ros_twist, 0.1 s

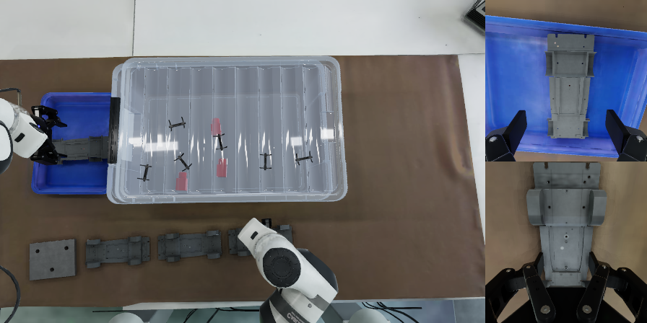R 317 -61 9, -1 0 -100, 100 6 -1, 68. L 615 520 121, 0 0 -100, -100 -8 0, 87. Camera 444 8 858, 14 0 -99, -1 -100 0

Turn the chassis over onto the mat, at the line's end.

right_twist: {linear: {x: -0.005, y: 0.005, z: 0.019}, angular: {x: 0.04, y: -0.04, z: 0.00}}
right_gripper: {position: 0.088}
left_twist: {linear: {x: -0.001, y: 0.001, z: -0.062}, angular: {x: 0.03, y: -0.01, z: -0.03}}
left_gripper: {position: 0.088}
